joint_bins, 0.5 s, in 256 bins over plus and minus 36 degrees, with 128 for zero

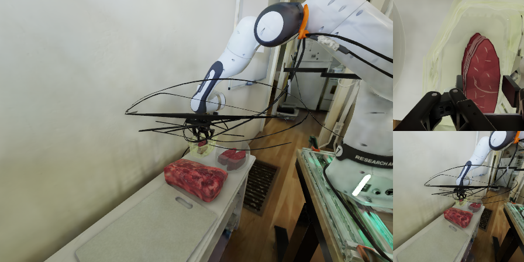R joints -11 51 -13 -100 19 149 60, 593 -256 66, 0 0 -100, 100 -8 0, 53. Camera 322 562 523, 33 -85 -41, -93 -36 1

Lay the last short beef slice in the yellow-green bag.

128 127 128 128 127 128 128 154
